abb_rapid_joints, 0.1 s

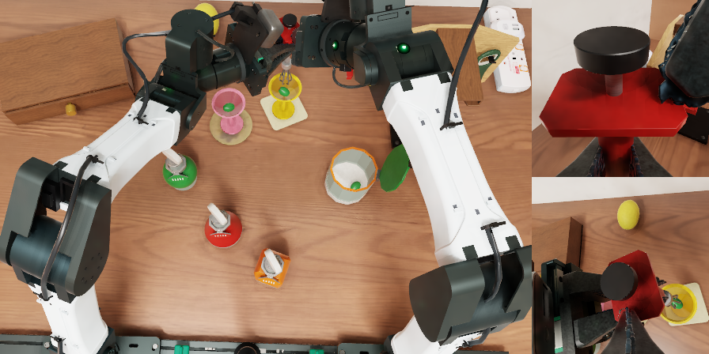R joints 15 105 104 -43 -22 15, 471 -63 285, 55 53 -65, 31 -85 -43, 0. L joints -22 115 80 20 38 8, 496 -51 227, 50 -84 -21, -86 -51 1, 16. Camera 47 -26 869, 32 1 -95, 3 -100 0
T_ROB_R: MoveAbsJ [15.1,105.0,104.1,-43.3,-21.9,14.6], vmax, fine, tool0;
T_ROB_R: g_MoveTo 0.0;
T_ROB_L: MoveAbsJ [-22.1,115.0,80.5,19.7,37.5,8.2], vmax, fine, tool0;
T_ROB_L: g_MoveTo 16.1;

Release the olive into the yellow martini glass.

T_ROB_R: MoveAbsJ [12.6,102.2,107.3,-44.7,-23.9,12.8], vmax, fine, tool0;
T_ROB_L: MoveAbsJ [-21.9,114.0,82.5,16.8,38.0,8.3], vmax, fine, tool0;
T_ROB_L: g_MoveTo 0.0;
